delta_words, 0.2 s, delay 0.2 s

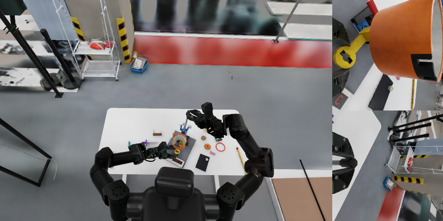R 160 941 625, -47 51 72, 84 2 54, 18. L 113 1354 537, 82 50 26, 30 -1 -95, 41. Camera 1399, 2 83 56, 100 -2 0

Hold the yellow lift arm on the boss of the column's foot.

R right 0 close 18 L left 1 down 3 away 3 tipaway 0 close 41
